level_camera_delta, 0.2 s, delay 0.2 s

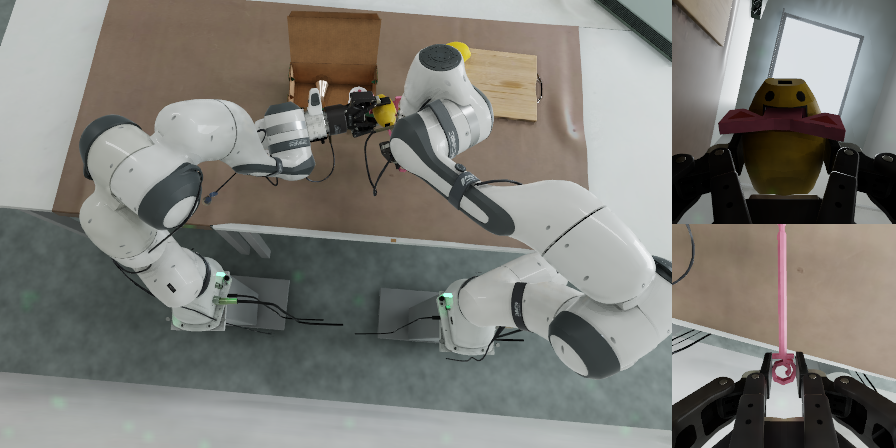R 170 926 404, -2 99 -11, 98 4 19, 24. L 143 981 578, 98 -1 21, -6 -97 25, 59. Camera 1182, 1 97 26, 100 -1 0

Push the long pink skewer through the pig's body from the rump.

R495504512502501500476 L500500500500500500460
